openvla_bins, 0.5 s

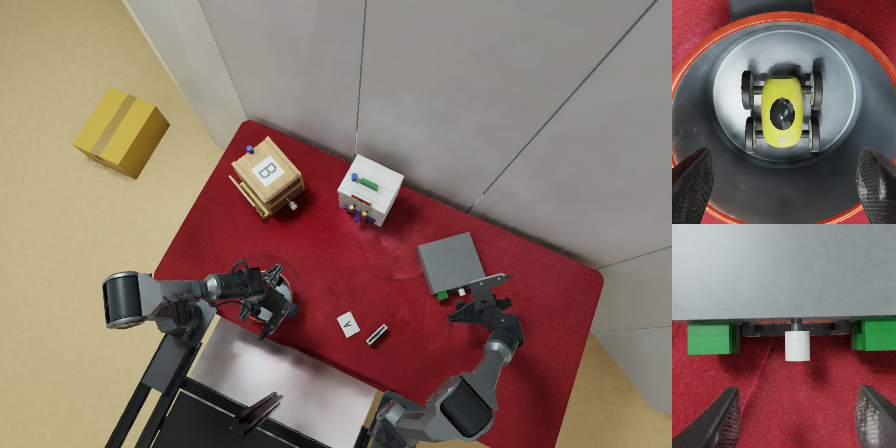R 364 212 1188, -7 -12 99, 97 -25 4, 55. L -190 194 1180, 1 27 96, -57 79 -22, 71. Camera 1290, -1 -27 -96

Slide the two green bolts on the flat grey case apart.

129 128 128 129 126 128 141 128 128 128 128 128 128 184
